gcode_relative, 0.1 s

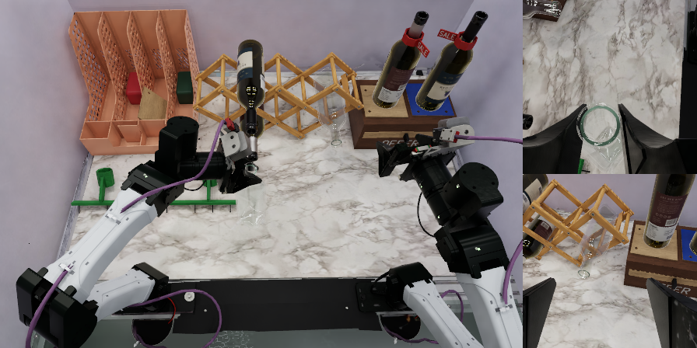R 246 -249 335, 98 22 -3, 22 -98 -2, 86. L 217 49 255, 21 -93 -30, -97 -23 2, 30. Camera -170 42 941, 49 -1 -87, -1 -100 0

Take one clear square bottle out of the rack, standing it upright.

T1 G91 G1 X0.0 Y-0.2 Z-0.4 A0.0 B0.0 C0.0 S86.4
T2 G91 G1 X-2.9 Y-2.8 Z-3.4 A-1.2 B-0.9 C-1.5 S0.0
